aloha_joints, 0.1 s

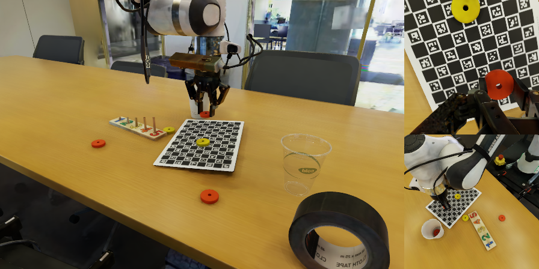R joints -6 35 -2 -93 2 130 -3, 684 -95 71, 0 1 -100, 12 99 1, 37. Camera -9 -370 352, 83 35 -43, 39 -92 1
[-0.111, 0.618, -0.038, -1.630, 0.030, 2.261, -0.044, 0.42]

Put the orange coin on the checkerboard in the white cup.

[-0.107, 0.615, -0.044, -1.633, 0.023, 2.264, -0.039, 0.00]
